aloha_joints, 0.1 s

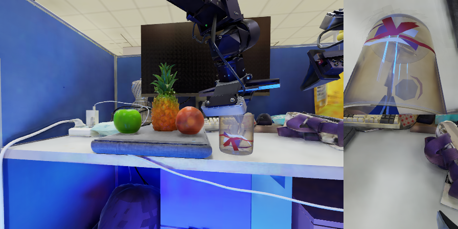R joints -9 34 21 -10 -10 -4, 278 -323 149, 90 0 -43, 0 -100 0, 87. L joints -57 143 137 -57 -6 162, 348 -178 82, 32 -32 -89, 61 79 -7, 4. Camera -30 -18 99, 100 1 -2, 1 -100 0
[-1.000, 2.502, 2.396, -0.990, -0.111, 2.833, 0.04, -0.161, 0.600, 0.358, -0.173, -0.169, -0.067, 0.99]

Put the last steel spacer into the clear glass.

[-0.997, 2.525, 2.415, -0.974, -0.112, 2.834, 0.00, -0.161, 0.600, 0.358, -0.173, -0.169, -0.067, 1.00]
